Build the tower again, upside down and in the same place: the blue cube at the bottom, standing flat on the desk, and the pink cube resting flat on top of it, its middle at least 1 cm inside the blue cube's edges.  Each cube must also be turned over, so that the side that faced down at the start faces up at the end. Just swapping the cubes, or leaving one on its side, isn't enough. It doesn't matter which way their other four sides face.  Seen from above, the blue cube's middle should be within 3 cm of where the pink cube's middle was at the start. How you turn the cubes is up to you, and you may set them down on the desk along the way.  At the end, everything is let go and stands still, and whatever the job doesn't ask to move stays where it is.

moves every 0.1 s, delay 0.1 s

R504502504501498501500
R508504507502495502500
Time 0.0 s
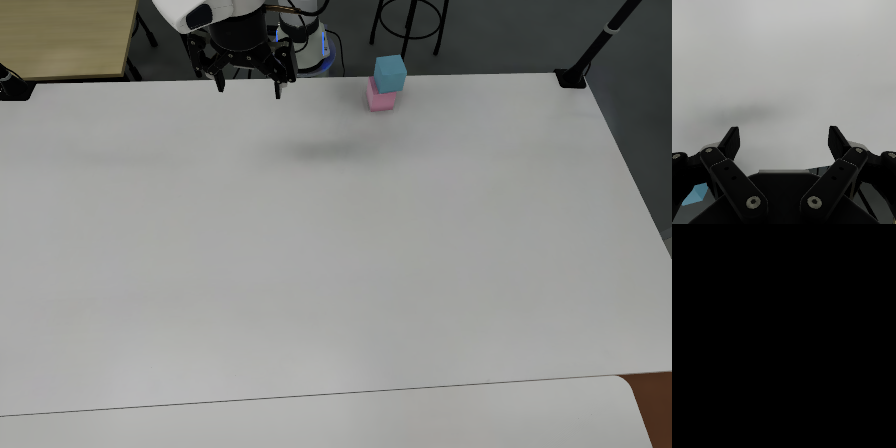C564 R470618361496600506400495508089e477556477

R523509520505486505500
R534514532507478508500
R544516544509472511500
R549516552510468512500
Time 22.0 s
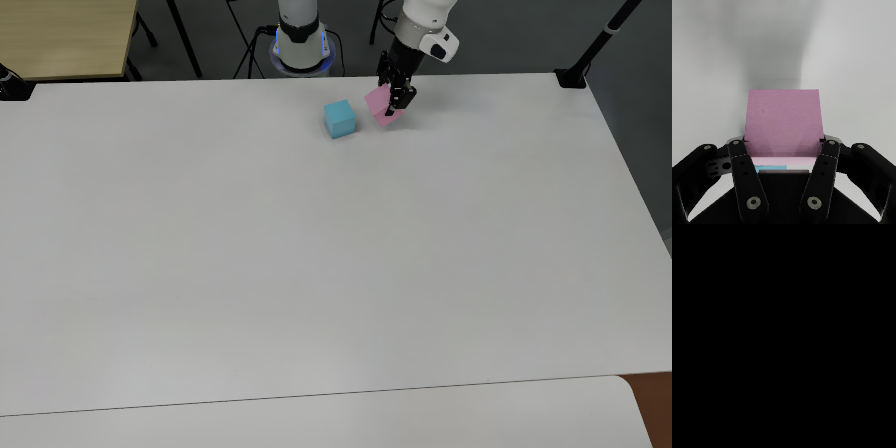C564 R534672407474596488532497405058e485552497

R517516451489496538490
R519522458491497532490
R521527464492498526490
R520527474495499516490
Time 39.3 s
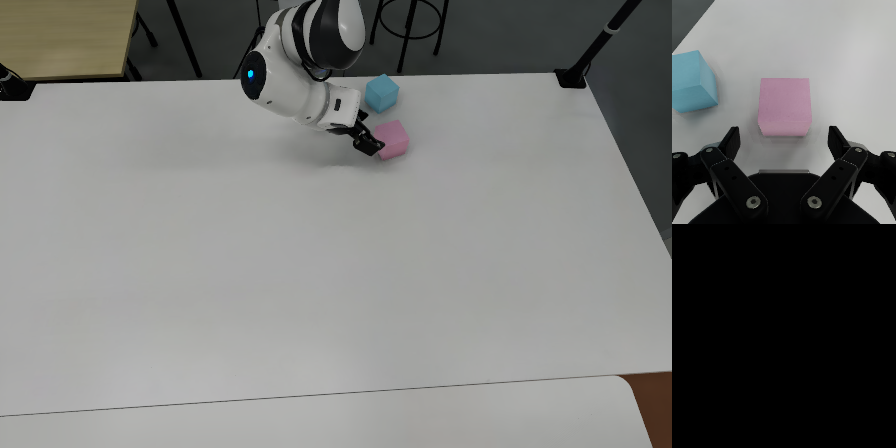C564 R530671387565571527538500407089e486559471

hold
R505506501
R510512503
R520523506
R528532507
R530535506
R530535504
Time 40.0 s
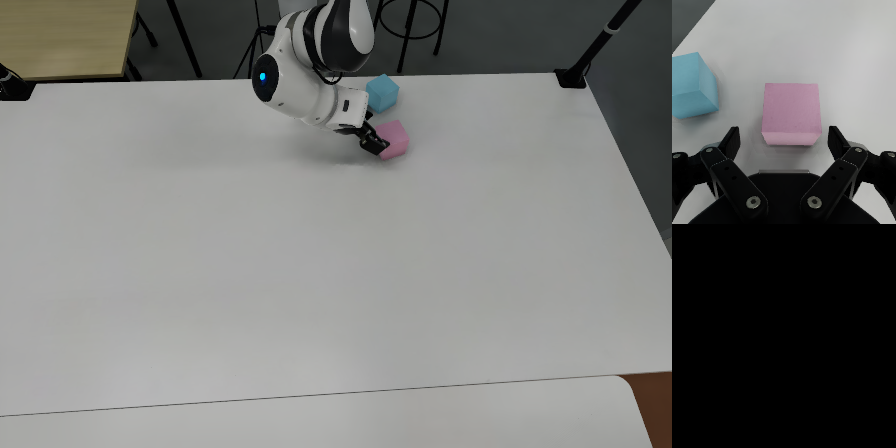C564 R534675391564571528539501408089e487559471

R522528499
R514520495498502499500
R508513492498502498500
R505509491498502498500
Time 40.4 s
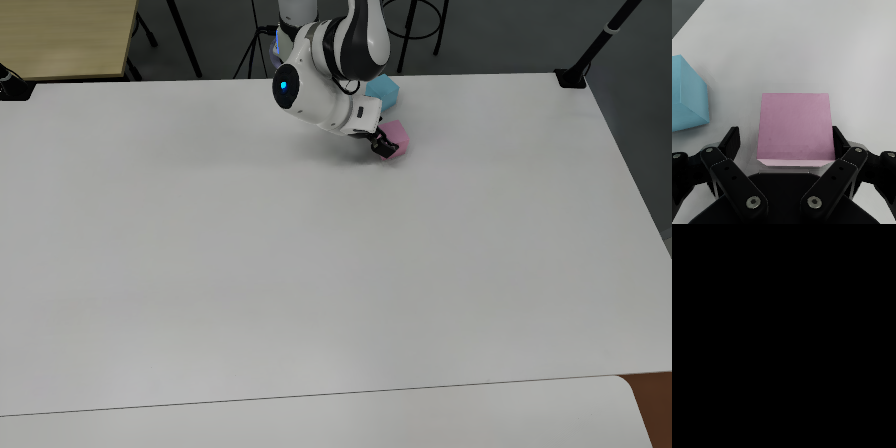C564 R540681394564571529539503408089e489560470

R504507491498502498500
R504507491498502498500
R504507491498502498500
R503508492
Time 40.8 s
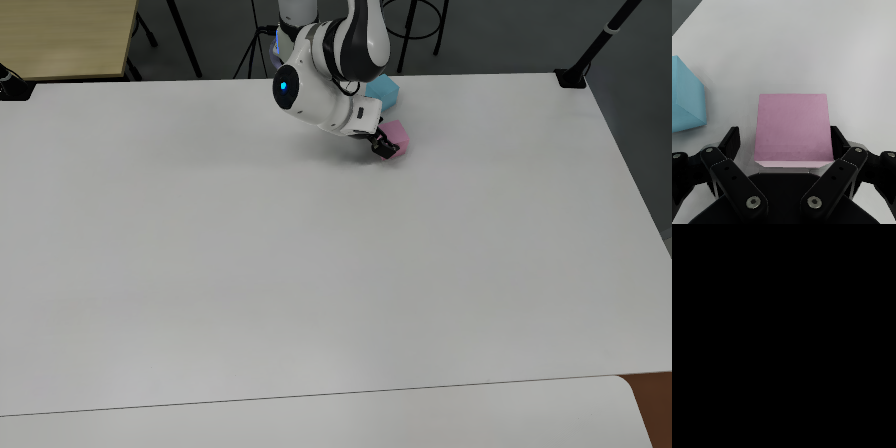C564 R540681393565571528538502408089e490561469

R502507494
R501504496
R501501497
R501498497
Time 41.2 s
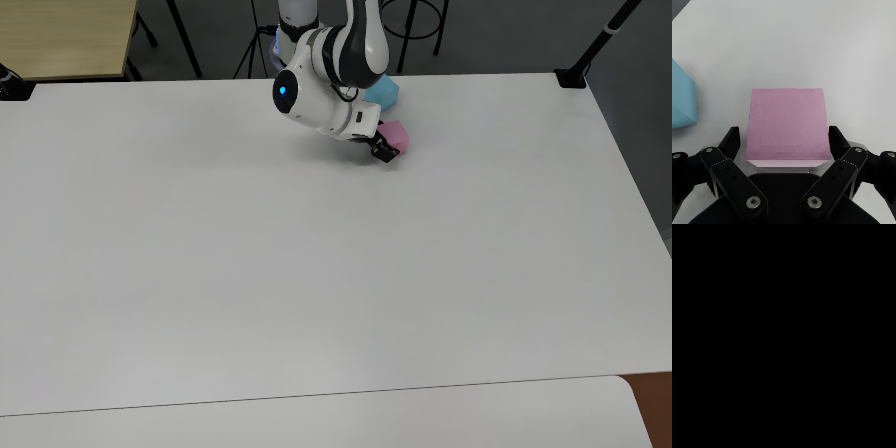C564 R541684392566571527537501407089e491561468

R500497497
R500498499
hold
hold
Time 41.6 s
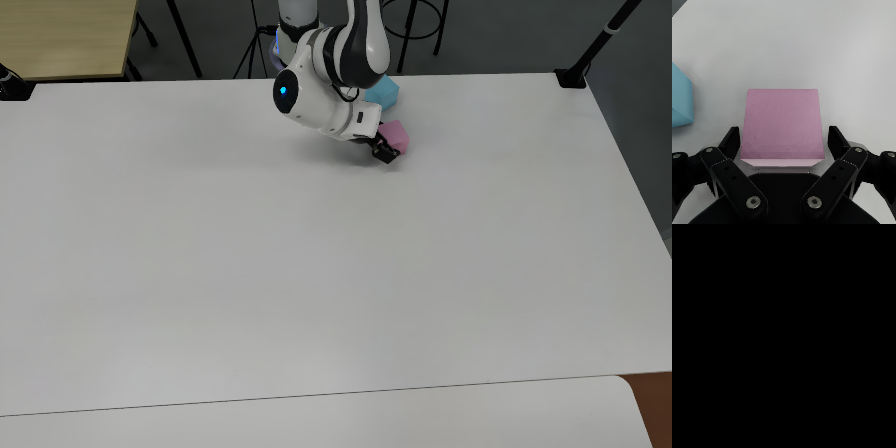C564 R541683391566571526537500407089e491562468

hold
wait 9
R500499501500500500460
R500499501500500500460
R500499501500500500460
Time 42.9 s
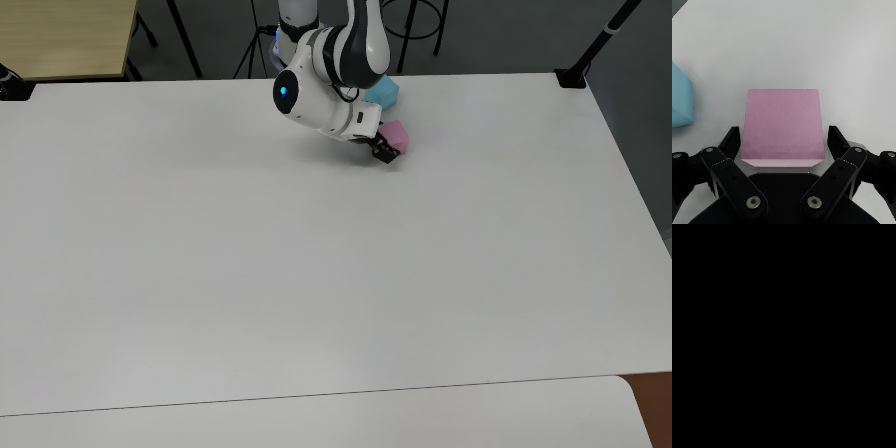C564 R541683391566571527537500407081e491562468

R500499501500500500460
R500498501500500500460
R500498501500500500460
R500494501500500500460
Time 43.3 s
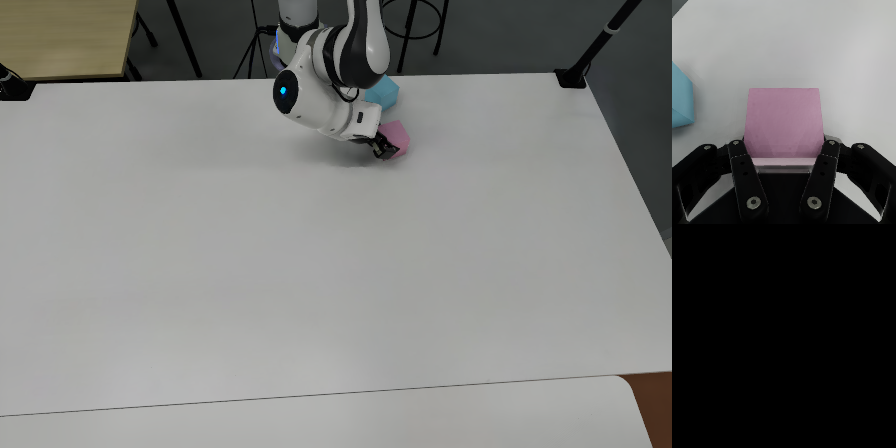C564 R541683391566571527537500407058e491562468

R500489500500500500460
R498469504499499503490
R497450507497499505490
R492443518492497513490
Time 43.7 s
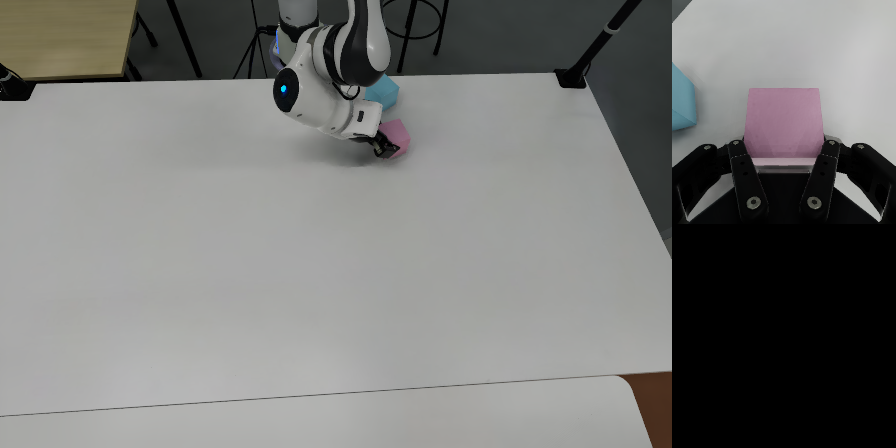C564 R541681392565571527537501407058e490560470

R488443529488497519490
R485454539484497524490
R486463546481496526490
R487472547480496528490
